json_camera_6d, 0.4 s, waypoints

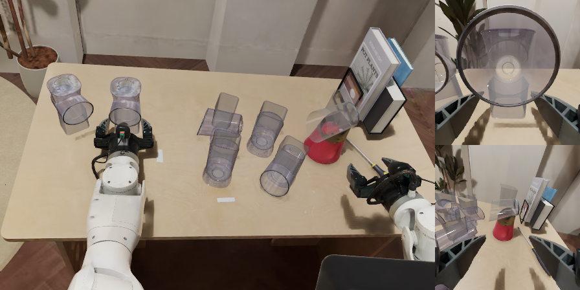R 360 45 916, -16 -50 85, 98 -17 8, 85. L -252 -61 1049, -13 -65 75, 98 1 18, 81. Camera 851, 14 -62 -77
{"right": {"position": [0.360, 0.045, 0.916], "rotation": [-0.105, -0.849, -0.517, 0.982, -0.171, 0.082], "gripper": 0.085}, "left": {"position": [-0.252, -0.061, 1.049], "rotation": [0.125, -0.757, -0.641, 0.984, 0.013, 0.177], "gripper": 0.081}}

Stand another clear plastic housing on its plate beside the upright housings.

{"right": {"position": [0.360, 0.045, 0.916], "rotation": [-0.104, -0.849, -0.518, 0.982, -0.170, 0.082], "gripper": 0.085}, "left": {"position": [-0.254, -0.079, 1.064], "rotation": [0.125, -0.757, -0.641, 0.984, 0.013, 0.176], "gripper": 0.041}}
